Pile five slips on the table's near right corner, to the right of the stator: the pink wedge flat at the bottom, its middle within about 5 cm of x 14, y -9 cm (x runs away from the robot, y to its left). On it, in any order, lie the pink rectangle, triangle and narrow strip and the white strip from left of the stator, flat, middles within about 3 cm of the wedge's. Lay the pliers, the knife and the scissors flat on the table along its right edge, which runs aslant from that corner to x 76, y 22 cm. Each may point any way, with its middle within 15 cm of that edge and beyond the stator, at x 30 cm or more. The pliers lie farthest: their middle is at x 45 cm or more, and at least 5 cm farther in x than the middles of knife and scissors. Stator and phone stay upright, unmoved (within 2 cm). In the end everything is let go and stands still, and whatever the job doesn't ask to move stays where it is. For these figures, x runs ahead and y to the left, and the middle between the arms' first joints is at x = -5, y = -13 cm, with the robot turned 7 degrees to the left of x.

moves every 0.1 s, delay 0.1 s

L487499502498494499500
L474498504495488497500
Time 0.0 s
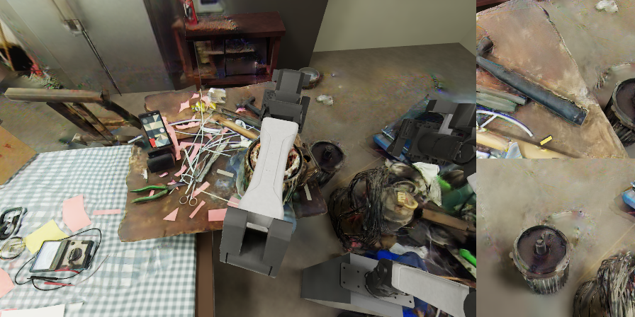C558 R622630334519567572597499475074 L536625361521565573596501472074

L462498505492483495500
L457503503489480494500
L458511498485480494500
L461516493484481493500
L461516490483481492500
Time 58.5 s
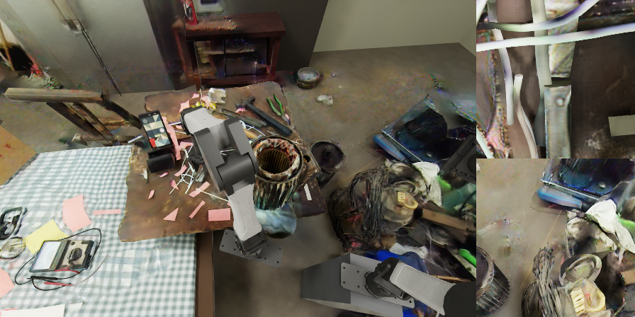C558 R652632319547565560580497440047 L466674342500600499590500456035

L501513499
L501512499
L501511499
L502512499
L502509498
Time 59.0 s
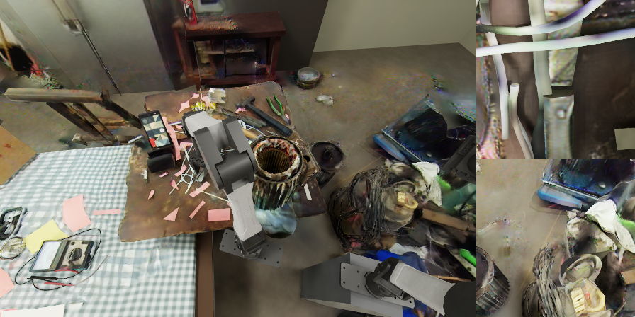C558 R652632319547565560580497440047 L466678342500600499590500456035

L502507498
L502504499
L502504499
L502503498
L502503498
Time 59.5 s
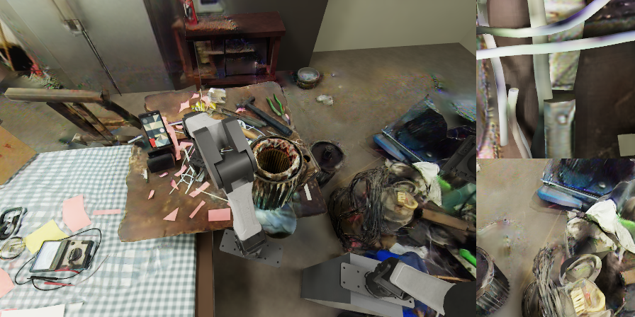C558 R652632319547565560580497440047 L466679342500600499590500456035

L502503498
L502503498
L501502499
hold
hold
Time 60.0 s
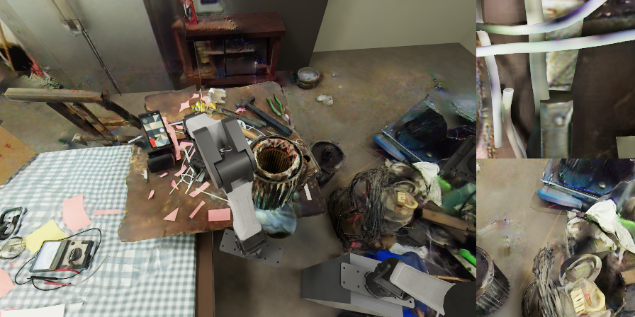C558 R652632319547565560580497440047 L466680342500600498590499457035

hold
L500499500500500500464
L500499500500500500464
L500499500500500500478
L500499500500500500485
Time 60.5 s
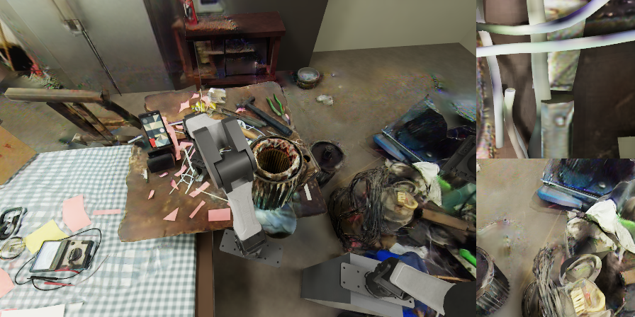C558 R652632319547565560580497440047 L466680342500600498590500457015

L500499500500500500485
L500499500500500500485
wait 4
L498491497
L497483495
L493471490502504500490
L489461486504508501490
L494456500509516503490
L502457516512522504490
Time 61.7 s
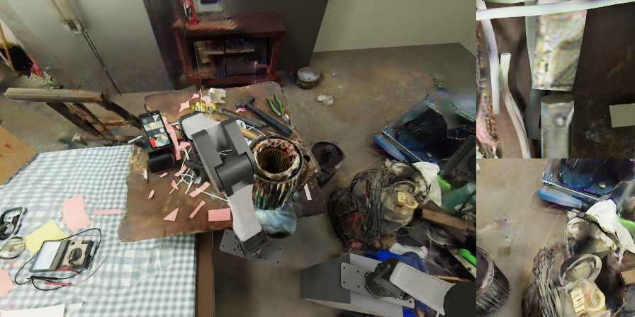C558 R652632319547565560580497440047 L464672337500600499588500453015

L512464531513526503490
L518470540513528502490
L521473543513528502490
L522474543513527502490
L523474543513527502490
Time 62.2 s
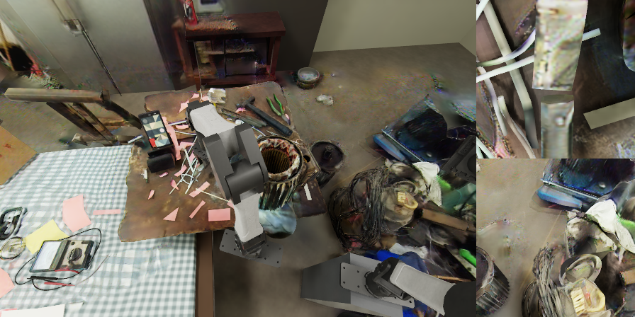C558 R652632319547565560580497440047 L472665349501600510569506428015

L524474544514527502490
L525476544514527502490
L525478545514528502490
L525480547514528502490
L525482549515529502490
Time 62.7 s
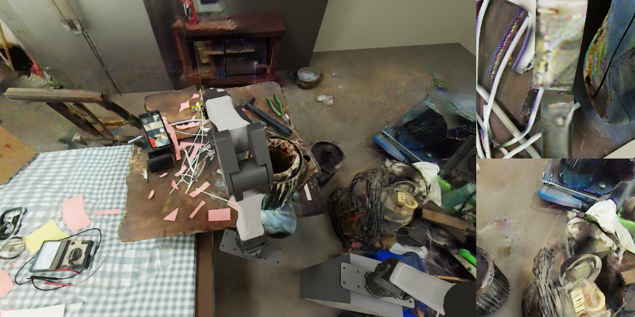C558 R652632319547565560580497440047 L481661361505598518545514412015

L525485549515529502490
L526489549514529502490
L527492549513529503490
L528492550514529503490
L529493550514529503490
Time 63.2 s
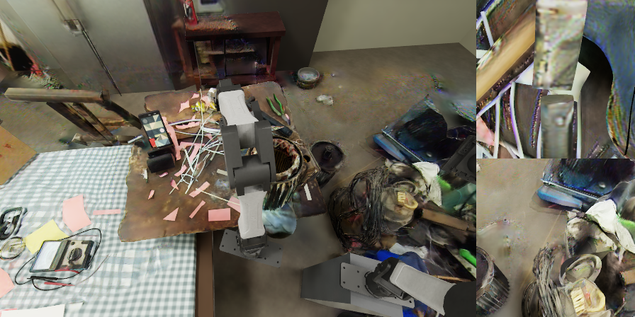C558 R652632319547565560580497440047 L492660377512595527510526404015

L529494549514529503490
L530497549514529503490
L531500548514529503490
L531504546514528503490
L531507544514528504490
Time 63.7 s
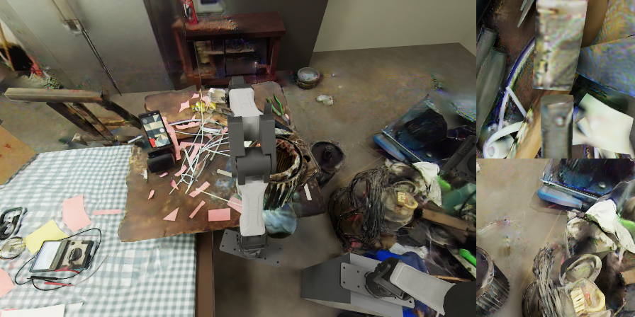C558 R652632319547565560580497440047 L502665390520593531479535409015

L529512541513525503490
L526513538512522503490
L520509531511517502490
L516507526510512501490
L513506522509509501490
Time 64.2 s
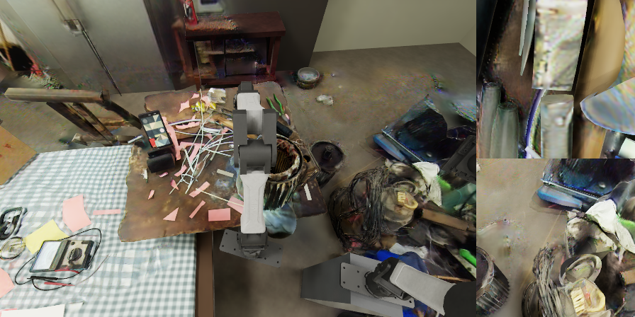C558 R652632319547565560580497440047 L509672398524592532461540417015

L512508518508508501490
L511512513505507500490
L510511509504506500490
L508509508503505500490
L508508507503504500490
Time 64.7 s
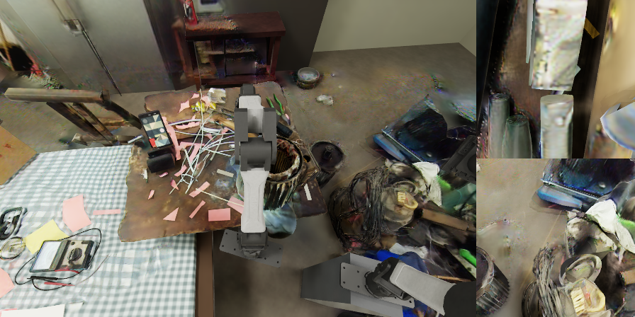C558 R652632319547565560580497440047 L510675402525590535457543421015

L508508507503504500490
L508510506503504500490
L507510505503504500490
L507507504502503500490
L506503504503503500490
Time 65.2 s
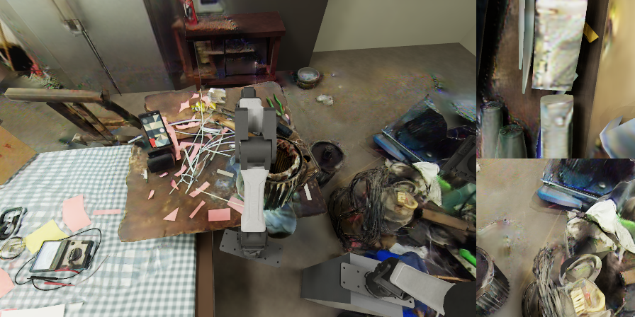C558 R652632319547565560580497440047 L511678403525590536456543422015

L506501504502503499490
L505502504502503499490
L505501503502503499490
L505501503
L504501502
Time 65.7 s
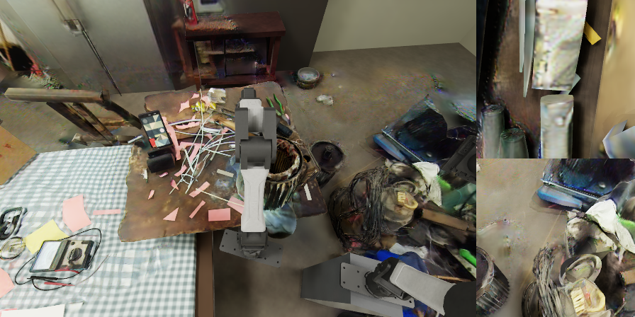C558 R652632319547565560580497440047 L512679404526589537454545423015

L503501501
hold
hold
hold
hold
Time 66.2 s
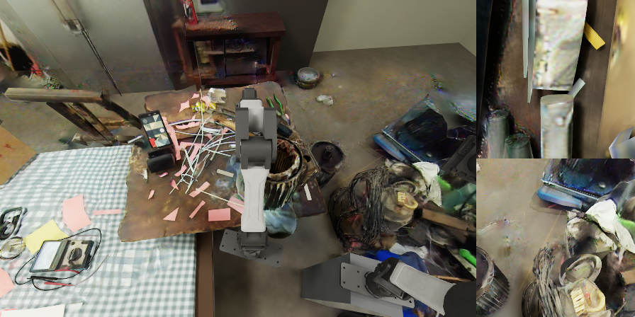C558 R652632319547565560580497440047 L513679404527589537454546424015

hold
L499501499499499501514
L499501499499500501510
L499501499499500500510
L498502497
L498501497
L498500498
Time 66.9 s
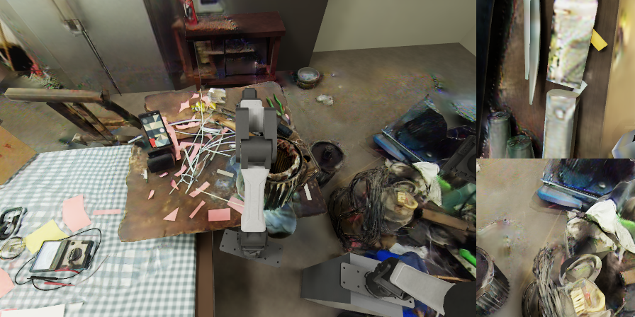C558 R652632319547565560580497440047 L513679404527589537453546424024

L498500498
L498490498
L498480498
L496466496499497500500
L494454495500495499500
L488449491500488498500
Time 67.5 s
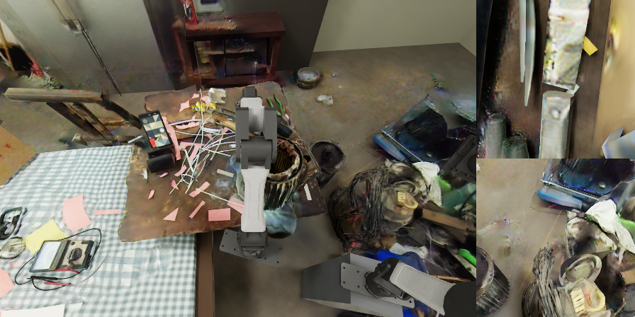C558 R652632319547565560580497440047 L513676401527591531455541421024

L482445487500482497500
L478451485500476496500
L477459483499473495500
L478469482497472495522
L479474481497471494521
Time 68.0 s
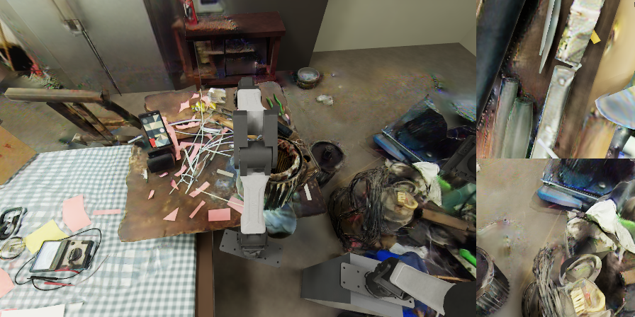C558 R652632319547565560580497440047 L507666394523592532479536409042

L479476480497471494510
L479475480498470495500
L479477478498470495500
L480480477497470495500
L481484474496470495500
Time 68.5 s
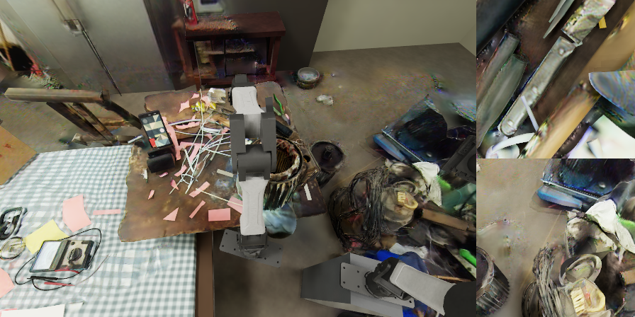C558 R652632319547565560580497440047 L500662386518593531513529405045

L481486473496470495500
L482487472496470496500
L483486472497470496500
L483487472497470496500
L484487472497470496500
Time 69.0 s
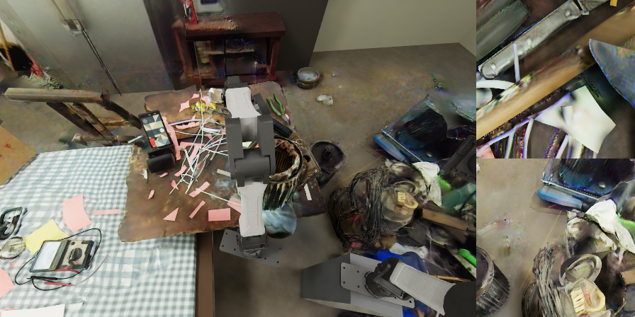C558 R652632319547565560580497440047 L495662376513595527546518413045

L484488472497470496500
L485488472497471497500
L487489472497471497500
L488489472497471497500
L488489472497470497500
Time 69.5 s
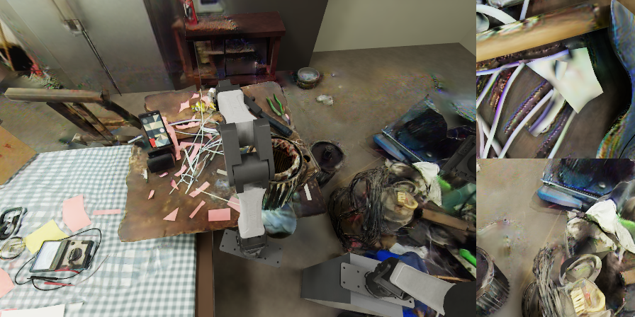C558 R652632319547565560580497440047 L490662365510597522573508432045

L488489472497470498500
L490490472498470498500
L491490472498470498500
L493490472497470498500
L493490473497470498500
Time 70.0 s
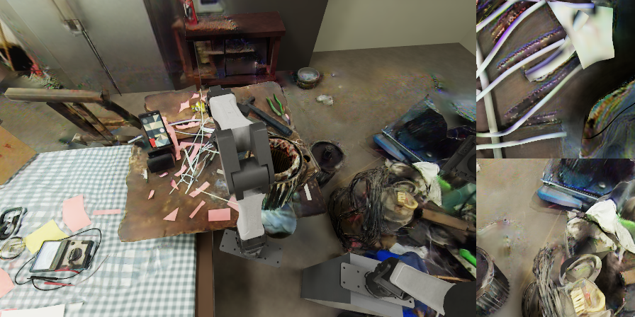C558 R652632319547565560580497440047 L487661355507598516592500461045

L495491473497471498500
L496492472497471498500
L498492472497471499500
L499492473497471499500
L501492474497471499500
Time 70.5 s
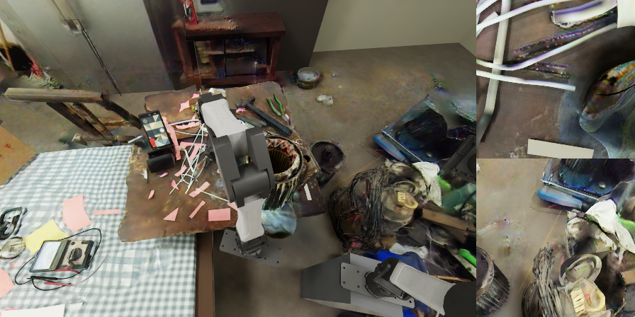C558 R652632319547565560580497440047 L487661345507599510599494491045

L501492474497471499500
L502492474496470499500
L503492474496470500500
L504493475496471500500
L505493476496471500500
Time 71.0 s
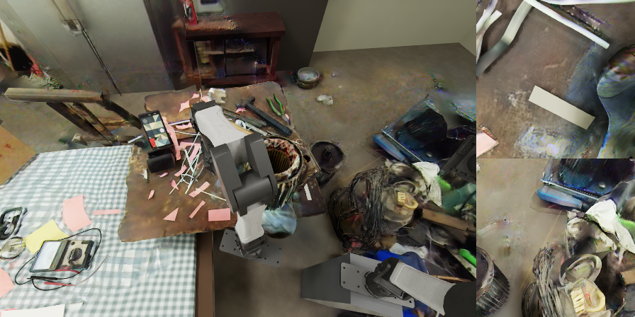C558 R652632319547565560580497440047 L488661335508600503596492525045

L506494477495471500500
L507494477495471500500
L508495478495471500500
L508494477495471501500
L505494486497479502500
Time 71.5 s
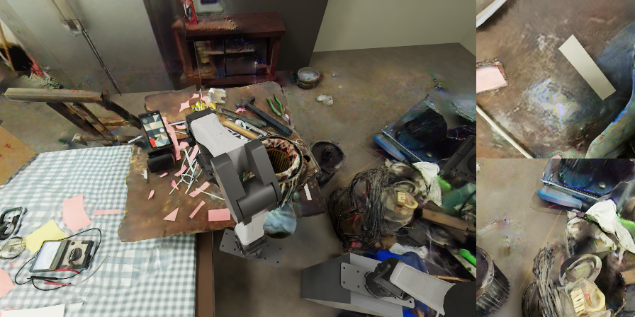C558 R652632319547565560580497440047 L491660325511599495581494559045

L505495488498480502500
L505496490498482502500
L505497488498482502500
L503496492499486502500
L502496494500488503500
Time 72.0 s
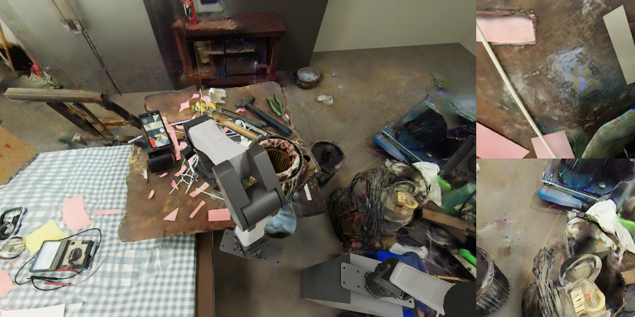C558 R652632319547565560580497440047 L493660321514599491568497573045

L501496495500488503500
L502497493499488503500
L502497492499487503500
L503497492499487502500
L501497495500490503500
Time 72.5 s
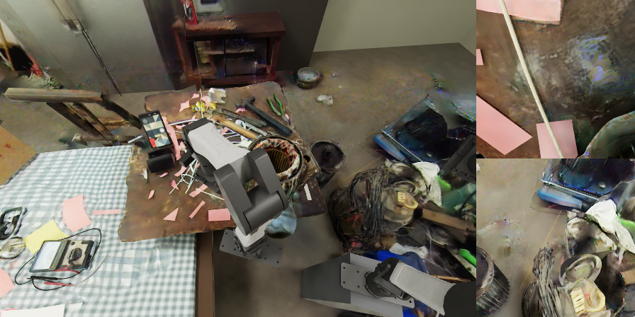C558 R652632319547565560580497440047 L495660318516598488559500580045

L499497498501494503500
L498497501502496503500
L498498501503497503500
L497498501503498503500
L497498501503498504500
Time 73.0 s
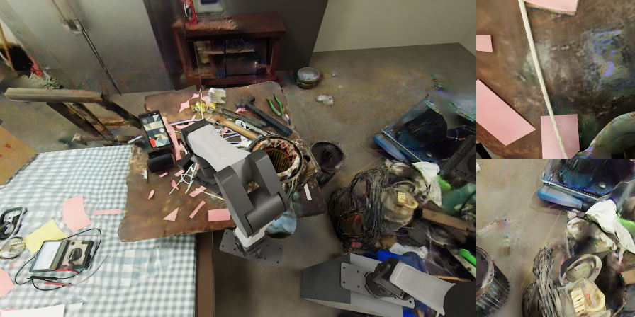C558 R652632319547565560580497440047 L495660317516598488556501583045

L497498502503498503500
L498499502502499502500
L498501502
L498501502
L499501501
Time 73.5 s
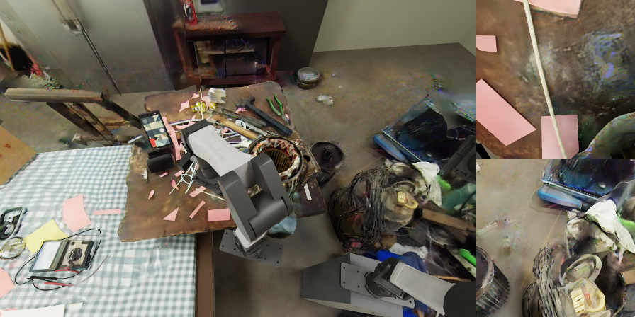C558 R652632319547565560580497440047 L495659318514599490555500584045

hold
hold
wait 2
L499514501
L498528503500499500500
L498537503
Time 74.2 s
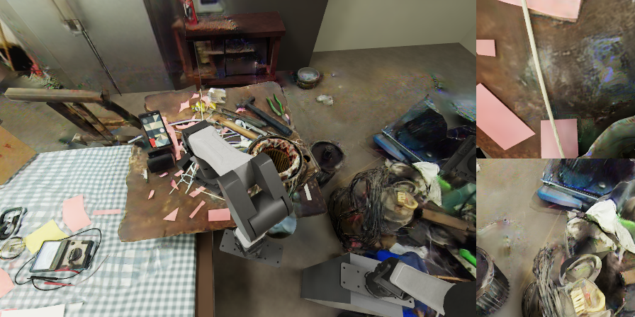C558 R652632319547565560580497440047 L495662317514599490555500584045

L497536506
L496531508501498501500
L495526509502499502500
L496522507
L496518506
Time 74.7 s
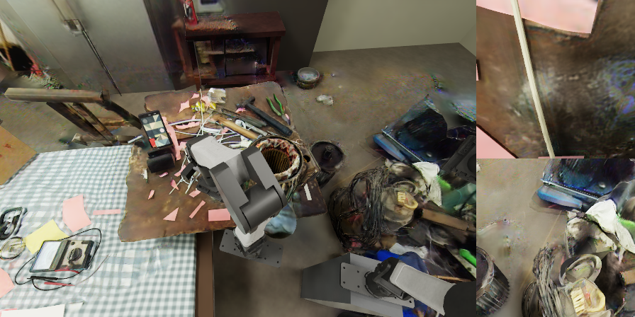C558 R652632319547565560580497440047 L495674317514598490554501584045

L497515505
L498513504
L499513502
L500512501
L500512501
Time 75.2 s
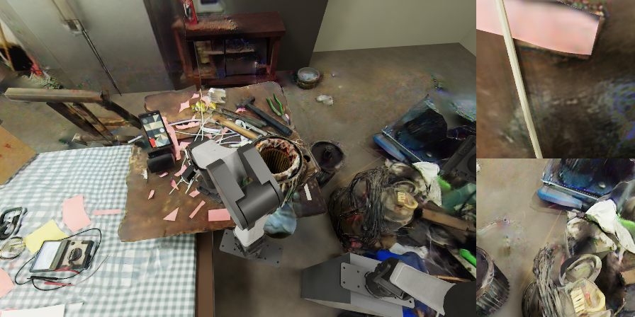C558 R652632319547565560580497440047 L494678318513599491553500584045

L500510501
L500507501
L500505501
L500503501
L501503500
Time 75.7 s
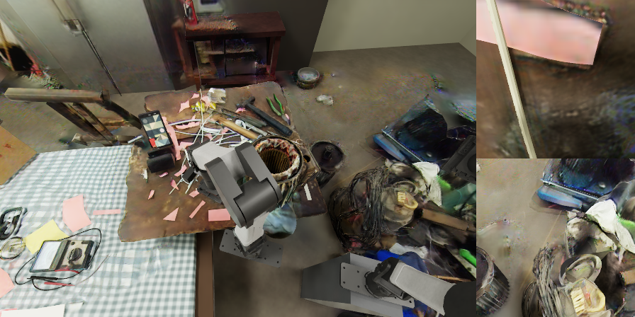C558 R652632319547565560580497440047 L494680318513599492553500585045

L501503499
L501502499
hold
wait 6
L500501500499500499495
L500501500499500499495
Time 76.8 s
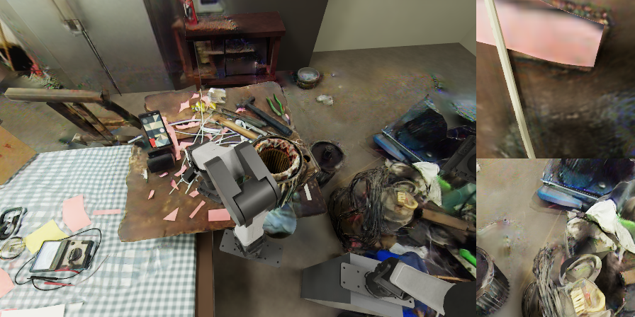C558 R652632319547565560580497440047 L494680318513599491553500585043

L500501499499500500493
L499501497499500501493
L499501497499500501495
L499501497499500501493
L499501497499501501495
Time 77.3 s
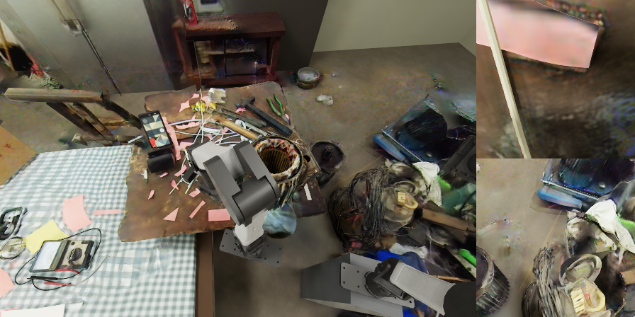C558 R652632319547565560580497440047 L494680319515599492553499585034

L499501497499501501495
L499501497499501501507
L499501497
L499501498
L499501497
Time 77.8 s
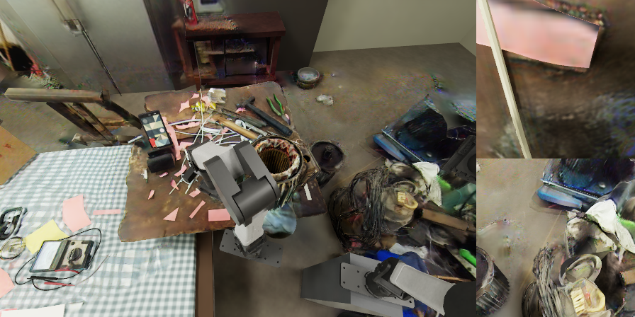C558 R652632319547565560580497440047 L494680319514599491553500585033

L499501497
L499501497
L499501498
L499501497
L498492498
L498482499
L498468499
L498455502
L499446505
L502443503
L504443499502500500500
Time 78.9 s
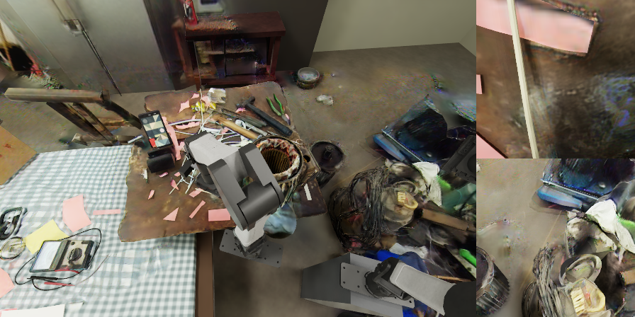C558 R652632319547565560580497440047 L492668320512599490553502585033

L506444497502500501500
L506444497505500506500
L507444498507500510500
L507444497510500514500
L506444496512499515500
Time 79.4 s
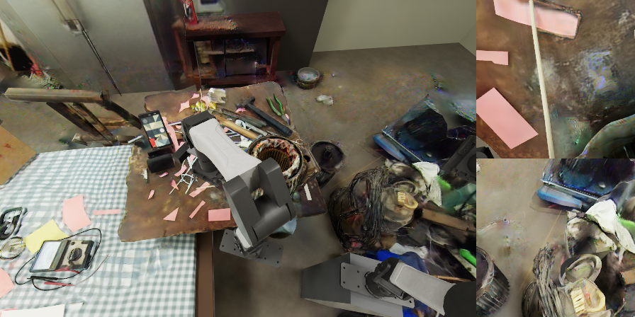C558 R652632319547565560580497440047 L492649320501600496554503584033

L505450495513499518500
L504454496513499520500
L503459497514500521500
L501460498515499521500
L501460496516501521500
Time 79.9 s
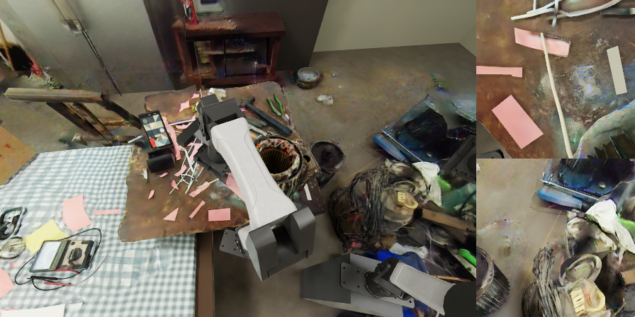C558 R652632319547565560580497440047 L493633320473595514557504582033

L502458495518504520500
L505458491518508517500
L506458488518511515500
L510461487517516511500
L513464486515519509500
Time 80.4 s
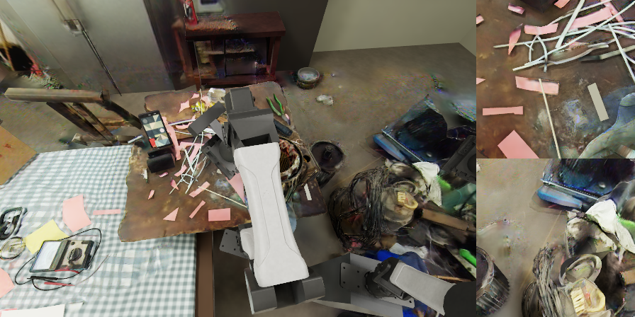C558 R652632319547565560580497440047 L495621318458583537566500575033

L518469487513522506500
L522472489511525504500
L525477491509526501500
L528479492508527498500
L533482493506528495500
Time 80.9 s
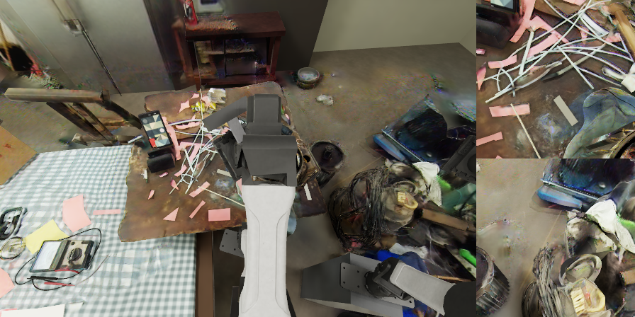C558 R652632319547565560580497440047 L504611316470574560587495550033

L537483494505529494500
L541485494504530492500
L542487493503530491500
L542490492500529491500
L543491493499529491500
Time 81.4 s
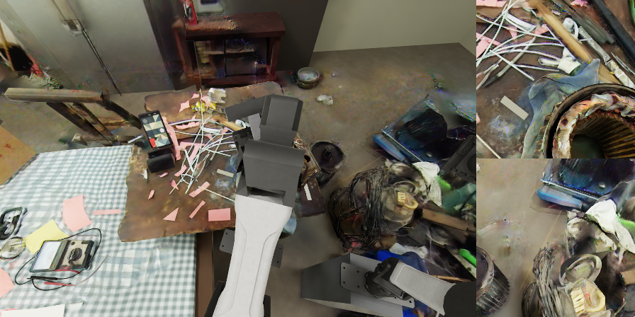C558 R652632319547565560580497440047 L516608315494573568597489520033

L545493493496529492500
L545495493495529493500
L545497492493529494500
L543499491492528495500
L543501490492528496500
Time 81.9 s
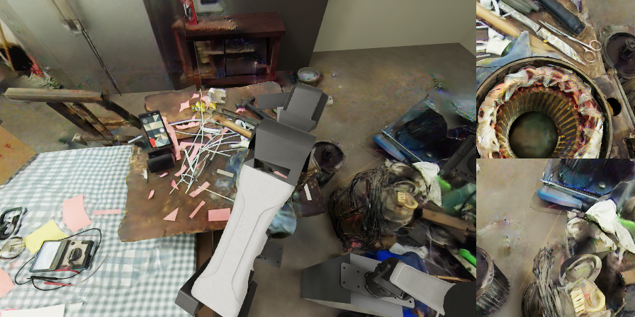C558 R652632319547565560580497440047 L534610315520581555598486485033

L543503490491528497500
L543506490490527499500
L542506491491526500500
L541508491491526501500
L539510492491525501500
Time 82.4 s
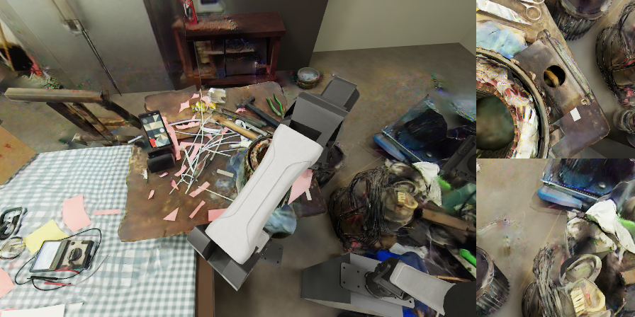C558 R652632319547565560580497440047 L548617313527590534591488460033

L538513493492525502500
L538515493492525503500
L537518493493526504500
L535520494493525505500
L533522496494525505500
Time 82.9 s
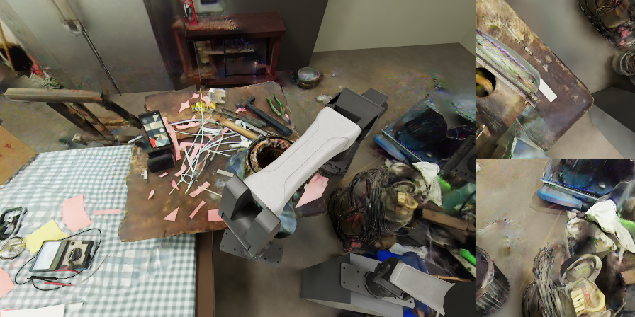C558 R652632319547565560580497440047 L561630311518598512575494435033

L532523496495525505500
L530525498496526505500
L529526498496526506500
L526529500497525506500
L525531501497525506500
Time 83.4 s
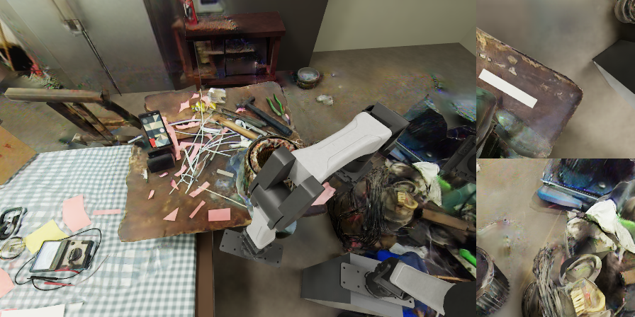C558 R652632319547565560580497440047 L570645309503600500553498415033

L523531503498525506500
L521533504498524506500
L519535504499523506500
L518536504499523505500
L515536503499521504500
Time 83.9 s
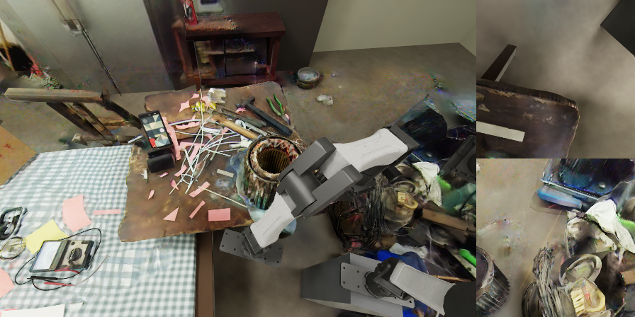C558 R652632319547565560580497440047 L575660310489599498528501404034

L511535503498518504500
L508526502498514502500
L508522502499511501500
L508518501499509499500
L507517499499508499500
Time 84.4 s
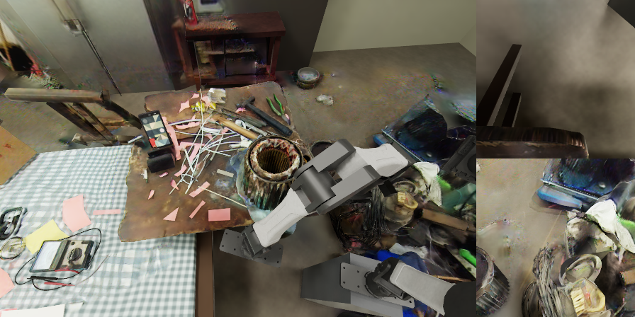C558 R652632319547565560580497440047 L576672311482598499514501401034

L506515499498506499500
L506511499499505499500
L506508499499504498500
L505508498499503498500
L505508497498503498500
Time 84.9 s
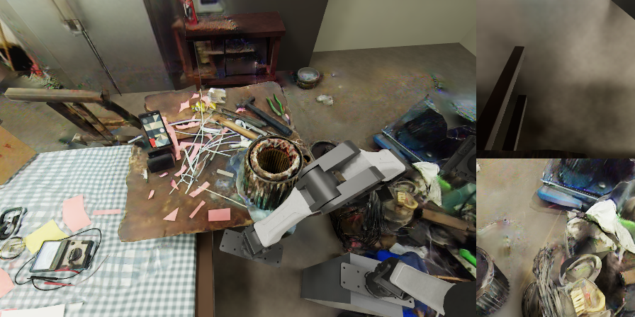C558 R652632319547565560580497440047 L576676311481598500510502401034

L504509497498503498500
L505509497498503498500
L505505496498502498500
L506502497498502498500
L505500497498502498500
